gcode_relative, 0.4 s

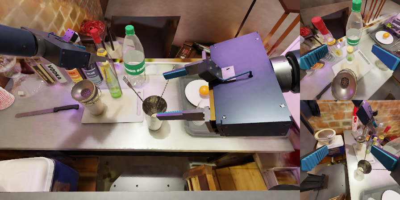R 314 -29 387, 15 87 -48, 98 -17 0, 91. L 541 199 302, 62 -42 -66, -56 -83 0, 92. Base. Head 0 57. Camera 153 3 618, 54 1 -84, -1 -100 -1

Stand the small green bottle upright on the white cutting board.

M2
